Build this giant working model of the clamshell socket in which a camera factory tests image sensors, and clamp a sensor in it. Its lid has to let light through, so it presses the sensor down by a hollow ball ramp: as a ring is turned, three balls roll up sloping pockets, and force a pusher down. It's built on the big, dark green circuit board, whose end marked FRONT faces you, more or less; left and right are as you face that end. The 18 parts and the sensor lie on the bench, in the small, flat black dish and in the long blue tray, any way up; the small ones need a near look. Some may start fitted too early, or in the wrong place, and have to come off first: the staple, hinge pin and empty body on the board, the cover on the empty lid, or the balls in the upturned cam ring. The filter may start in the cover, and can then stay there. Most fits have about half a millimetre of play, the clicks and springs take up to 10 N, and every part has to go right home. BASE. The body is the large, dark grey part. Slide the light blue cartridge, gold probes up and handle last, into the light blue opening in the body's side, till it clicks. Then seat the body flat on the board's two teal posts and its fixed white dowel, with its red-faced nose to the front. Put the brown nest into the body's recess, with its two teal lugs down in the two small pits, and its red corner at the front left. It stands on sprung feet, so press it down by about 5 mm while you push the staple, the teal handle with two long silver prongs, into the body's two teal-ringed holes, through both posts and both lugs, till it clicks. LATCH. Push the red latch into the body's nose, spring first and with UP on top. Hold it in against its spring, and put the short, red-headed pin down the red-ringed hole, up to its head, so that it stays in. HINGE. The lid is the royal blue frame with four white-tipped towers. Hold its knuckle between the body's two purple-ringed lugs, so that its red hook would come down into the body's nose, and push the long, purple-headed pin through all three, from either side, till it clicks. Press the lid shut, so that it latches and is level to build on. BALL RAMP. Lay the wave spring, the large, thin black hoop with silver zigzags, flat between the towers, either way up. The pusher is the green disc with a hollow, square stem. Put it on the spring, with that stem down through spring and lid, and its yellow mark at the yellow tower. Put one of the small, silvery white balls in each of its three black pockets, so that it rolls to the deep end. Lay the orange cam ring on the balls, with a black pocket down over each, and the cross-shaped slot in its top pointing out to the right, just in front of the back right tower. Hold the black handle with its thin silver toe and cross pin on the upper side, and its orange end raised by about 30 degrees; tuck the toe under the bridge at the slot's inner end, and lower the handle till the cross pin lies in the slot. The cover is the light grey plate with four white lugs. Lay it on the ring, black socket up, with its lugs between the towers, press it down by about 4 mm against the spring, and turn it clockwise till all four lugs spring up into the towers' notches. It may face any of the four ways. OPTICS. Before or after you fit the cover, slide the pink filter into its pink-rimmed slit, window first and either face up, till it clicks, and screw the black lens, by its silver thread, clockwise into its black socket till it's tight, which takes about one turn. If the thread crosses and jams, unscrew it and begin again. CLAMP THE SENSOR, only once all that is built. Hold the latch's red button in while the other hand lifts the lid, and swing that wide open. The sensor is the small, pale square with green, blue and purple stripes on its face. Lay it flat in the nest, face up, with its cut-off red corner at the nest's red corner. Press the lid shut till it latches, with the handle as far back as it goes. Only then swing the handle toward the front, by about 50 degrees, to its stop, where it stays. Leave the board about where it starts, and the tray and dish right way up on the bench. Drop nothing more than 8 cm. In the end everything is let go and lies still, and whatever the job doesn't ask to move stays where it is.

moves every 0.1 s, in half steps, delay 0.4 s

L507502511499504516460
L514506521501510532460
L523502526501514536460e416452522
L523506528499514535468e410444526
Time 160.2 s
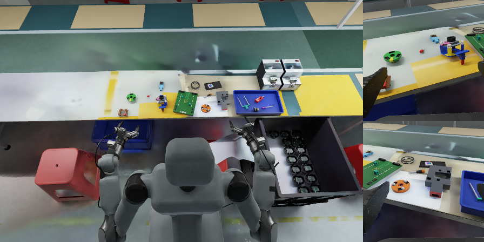C562 R582768400471523593595498530101e597782245 L420772396524527593597499475100e411781241

L522512524497514537480
L519512525497514535491
L519508527497516535500
L519508527499516535500e424432549
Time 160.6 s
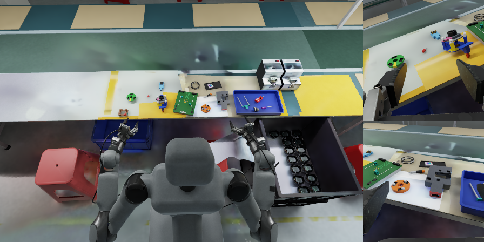C562 R582768400471523593595498530101e597782245 L422772400523532592593520469054e402776244

L519506527499516535500e425424552
L520514523497516535500
L518512524497518535500
L517508526497518535500
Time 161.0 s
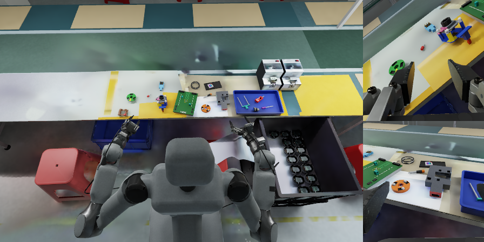C562 R582768400471523593595498530101e597782245 L426774407523540589579546459040e385764254

L516506528497518535500
L517508526497518535500e456402574
L514508528498518533500e462390576
L517510526496520532500
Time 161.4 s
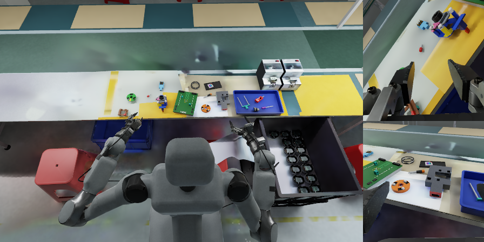C562 R582768400471523593595498530101e597782245 L430776411523546586562561450040e374751265

L513512525496522534500
L513506527497522535500
L513506527498520533500
L515510526496522532500
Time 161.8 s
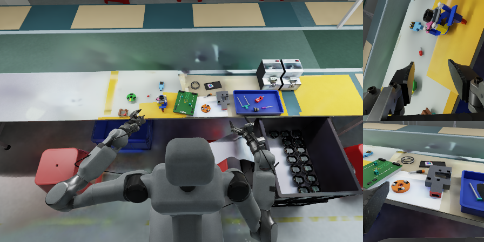C562 R582768400471523593595498530101e597782245 L434777417522554581534573441040e365728282

L515512526497524530500
L512508529497524530500
L513510527497522530500
L514506529497524530500
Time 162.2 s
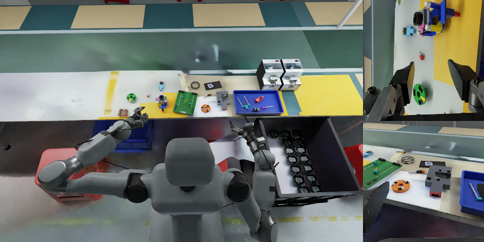C562 R582768400471523593595498530101e597782245 L437778422521560577510577437040e365708296

L515508526495526530500
L511504531497526529500
L514506529497526529500
L514506529497526529500
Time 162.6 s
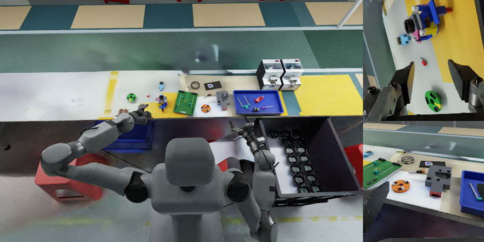C562 R582768400471523593595498530101e597782245 L441780428521568571478574436040e372691311

L516506530498526527500
L514506529498526527500
L514506528496528526500
L514504529496528526500
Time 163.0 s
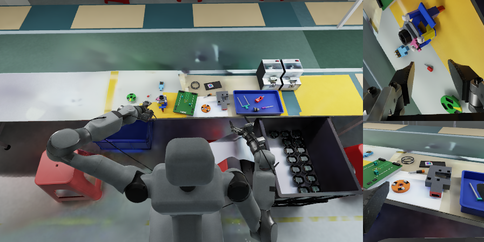C562 R582768400471523593595498530101e597782245 L445781434520573565450565442040e381681323

L513504531497528524500
L516506530497530524500
L513506531497530524500
L513506531497530522500
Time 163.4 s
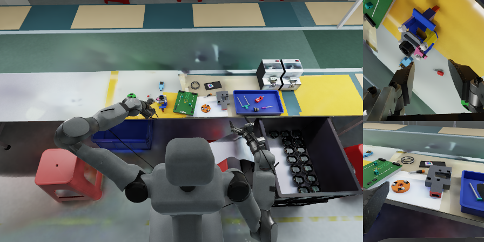C562 R582768400471523593595498530101e597782245 L448782438518578560431554452040e389675331

L513504531497528522500
L516506530497530522500
L518504531498532520500
L515506532498530520500
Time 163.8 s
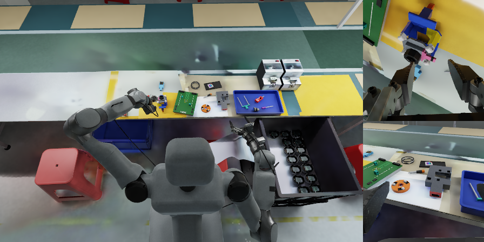C562 R582768400471523593595498530101e597782245 L452784444517583553412537471040e400671340

L514504529497528518500
L516502524498524514500
L510502522499518510500
L507502513498510506500
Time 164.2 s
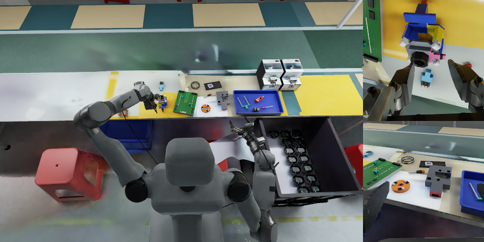C562 R582768400471523593595498530101e597782245 L456785450515587547403521492040e408670347

L505502512500510506500
L507502511500514506500
L511504512498514506500
L508502513498514508500
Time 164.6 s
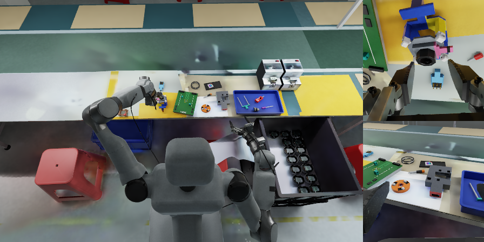C562 R582768400471523593595498530101e597782245 L458786453514589543401513505040e414671352

L508502513498512506500e529496513
L504500508499506502500e521494507
L493500502
L496498501
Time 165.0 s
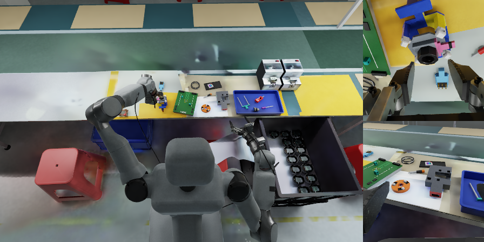C562 R582768400471523593595498530101e597782245 L459786455514590541401509514040e416672354

hold
hold
hold
hold
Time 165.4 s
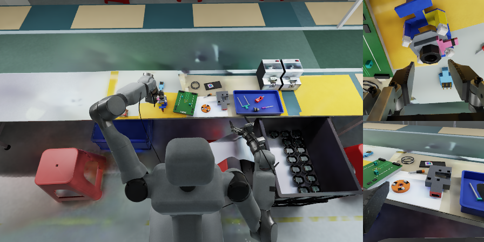C562 R582768400471523593595498530101e597782245 L460787456514590540402508518040e420672355

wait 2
L502518507501500503500
L504534514
L504536508
L502530507
L503524509
L504522508
L504518508
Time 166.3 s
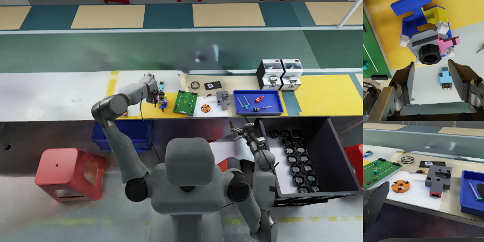C562 R582768400471523593595498530101e597782245 L461790458513590541402506518040e421673357

L504516508
L505516506
L505516506
L505516506
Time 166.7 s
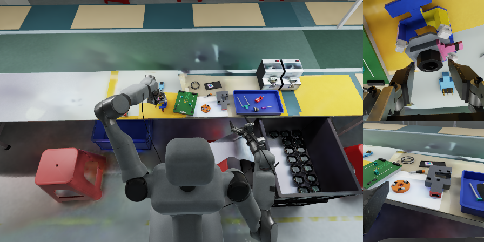C562 R582768400471523593595498530101e597782245 L461794459513590541402506518040e422676360

L503510503
L504504501
L504502501
L504502499
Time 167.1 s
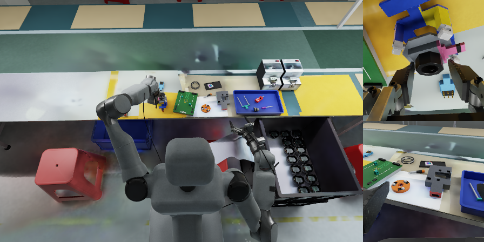C562 R582768400471523593595498530101e597782245 L461797461513590541402506518040e423678361

L504502499
L504502499
L503504499
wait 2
L500500500500498500477
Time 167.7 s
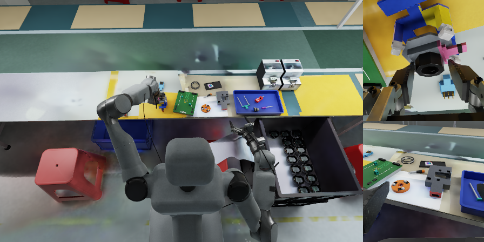C562 R582768400471523593595498530101e597782245 L461797461513590541402506518040e423679361

L500500500500498500477
L501500498500500500484
L501500498500500500484
L501500498500500500484
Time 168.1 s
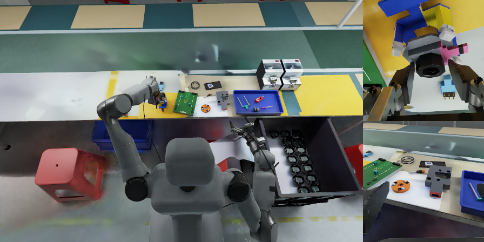C562 R582768400471523593595498530101e597782245 L461798461513590541402506517034e423679362

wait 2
L500500500499488502490
L497498501498476506490
L502498501500474508490
L504498501500472508490
L502498501500472508490e512510510
L501498503500472506490e505518512
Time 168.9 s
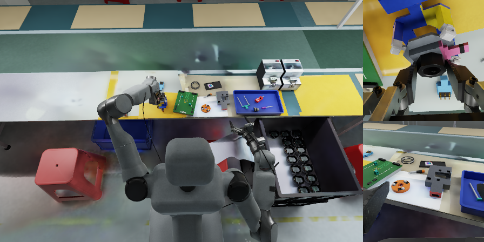C562 R582768400471523593595498530101e597782245 L461798461509591541401505510034e424678362

L505500504501470504490
L503498505500470506490
L506490508501484504490e501516509
L501480511e479514502
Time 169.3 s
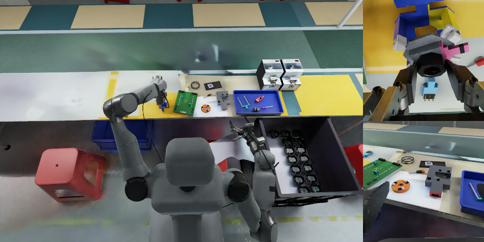C562 R582768400471523593595498530101e597782245 L461798460495591541401499489034e430679364

L500478508
L500478508
L498484508
L498490508e488504498
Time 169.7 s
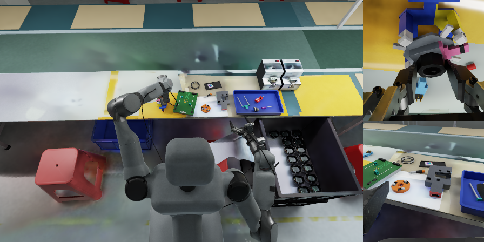C562 R582768400471523593595498530101e597782245 L461797461485591539404495474034e432681366

L496494505e489506501
L499498504
L497498503
L497498503
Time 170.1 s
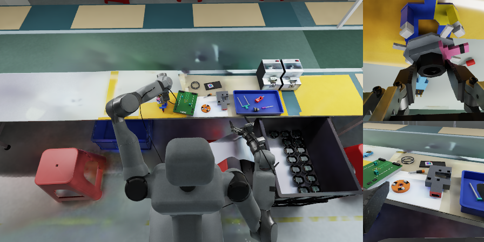C562 R582768400471523593595498530101e597782245 L461794461485591539404495474034e430682365

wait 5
L474470488506508500490
L449442476513514498490
L432450468513512498490
L438480464508510500490
L443496461506508500490
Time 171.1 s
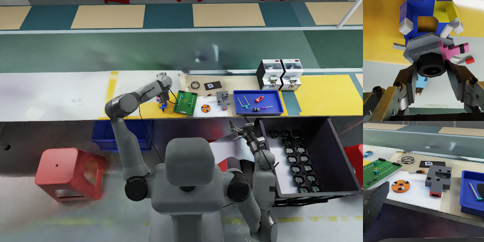C562 R582768400471523593595498530101e597782245 L460792461486590541403496476034e425680363

L444506466506508500490
L441518467508508500490
L444524466506508500490e437512459
L450536465504508499490e443520468
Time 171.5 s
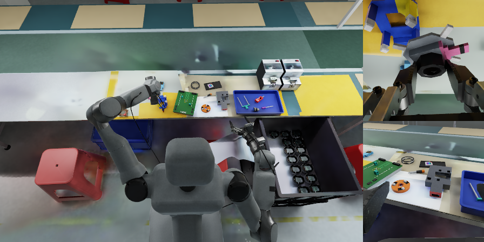C562 R582768400471523593595498530101e597782245 L446785456490586550401499483034e411675353

L456546472507508498490
L460552473506506500490
L470558476504504499490
L485554483503504499490
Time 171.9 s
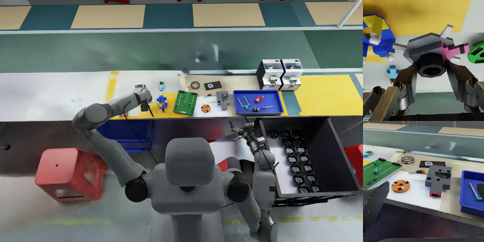C562 R582768400471523593595498530101e597782245 L435788451493583555401499489034e401676346

L488548484500504500490
L493536489
L494528492502502501490
L495524494
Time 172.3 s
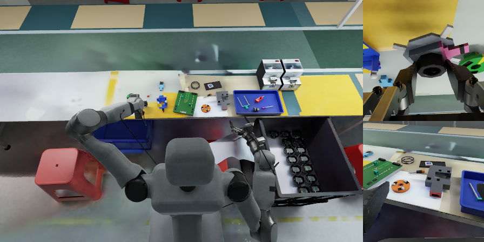C562 R582768400471523593595498530101e597782245 L428797447495580560400500493034e394681342

L496518492
L499514496
L501514498
L501512498
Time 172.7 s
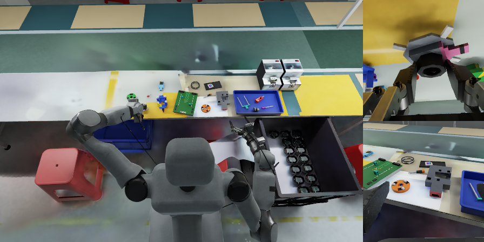C562 R582768400471523593595498530101e597782245 L426804446496579561400499495034e392684343

L500512500
L499514502
L502512501
L502506501
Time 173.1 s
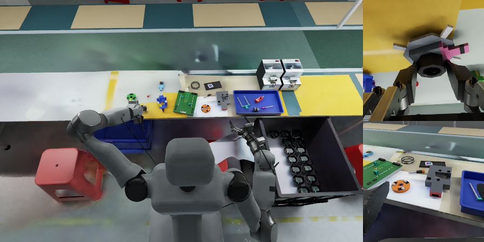C562 R582768400471523593595498530101e597782245 L426807445496579561400499495034e392685344

hold
hold
hold
R500500500500500500460 L502500501500502500514
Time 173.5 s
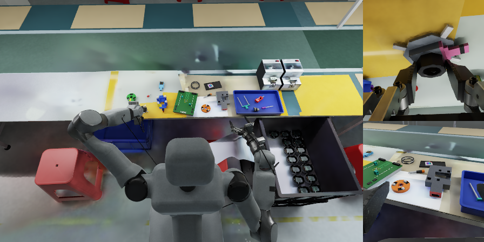C562 R582768400471523593595498530101e597782245 L426809445496580561400499495034e392686345

R500500500500500500460 L500500500500502500508
R500500500500500500467 L498500499500500500505
R500500500500500500486
hold
hold
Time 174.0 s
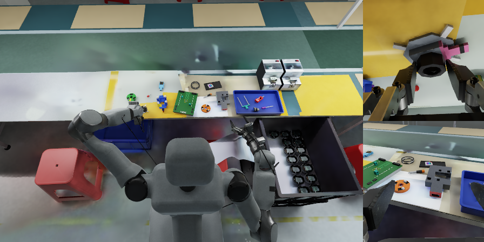C562 R582768400471523593595498530080e597782245 L426809445497579561400499496038e393686345

hold
hold
R498504506501498490500 L502472486
R498508512500496479500 L505446470
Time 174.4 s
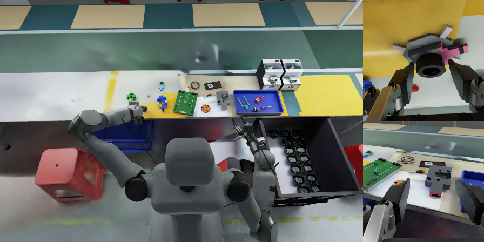C562 R582768400471523593595498530057e598781245 L426809445497579561400499496041e392686344

R496512511501494475500e553460504 L510434468
R498512512501494475500e554456502 L523448501498504499500
R497518510499494477500 L533458535496504499500
R496512511500494479500 L536456558498504499500
R498510508500496487500 L525470541
R500510508498496485500e536468507 L527486542498502499500
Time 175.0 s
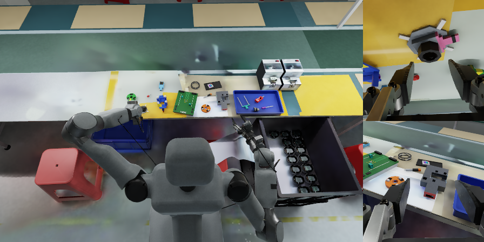C562 R582769402472525593593484532057e604777246 L427800441497580560400499496041e391681339

R499512510500494479500e543460511 L537494549496502501500
R496512511499492477500 L542486566497504501500
R500512506498496485500 L528490544
R500510508500496485500 L525496546
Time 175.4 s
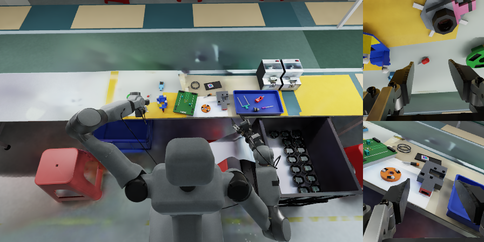C562 R582771404473529592589471536057e611773248 L433793449498581558400500498041e396678343

R497512510500494481500 L536504553496502499500
R496512511501492477500 L545502562
R498508508500496485500 L527500546
R500510508498496487500e527470515 L529508542498502499500
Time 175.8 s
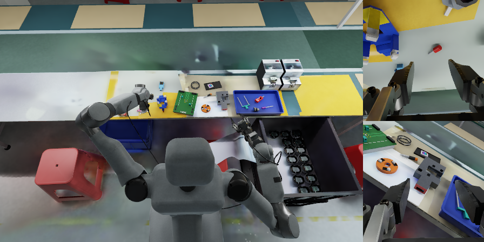C562 R582773407474533591582458539057e619766251 L440791460499583556400499499041e405679352

R499512510498492480500e533462521 L536518551494502500500
R499512510499492477500 L543518562
R500508506500496485500 L528510544500502500500
R498508508500494485500 L522524536498502499500
